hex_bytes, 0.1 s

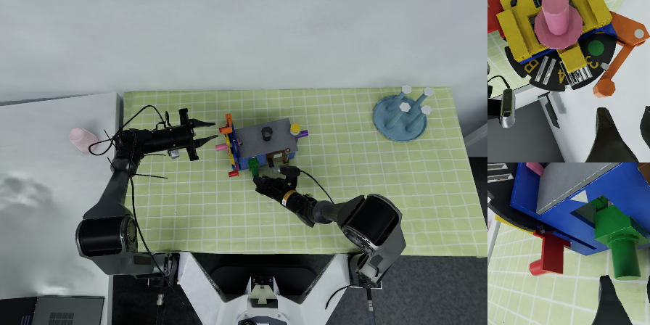R 2 945 273, -62 53 58, 72 67 16, 29. L -139 779 372, 81 45 38, -20 -40 89, 28. Camera 999, -5 94 33, 100 6 0

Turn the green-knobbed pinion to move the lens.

8077FD7FE800800800B47800800800800800800B85
